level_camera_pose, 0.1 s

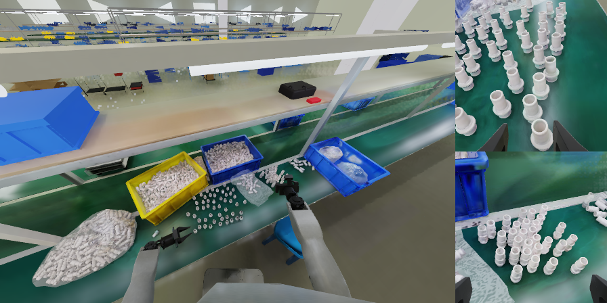R 378 752 438, 10 44 89, 99 -17 -3, 89. L -230 913 189, 83 32 46, 44 14 -89, 34. Base. Camera 981, 0 72 69, 100 -1 0
R594688359510544589599483497089 L442728297583532546544514411034 B500500500

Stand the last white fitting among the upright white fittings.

R595688359510545589599484497089 L439726297583538540534522409040
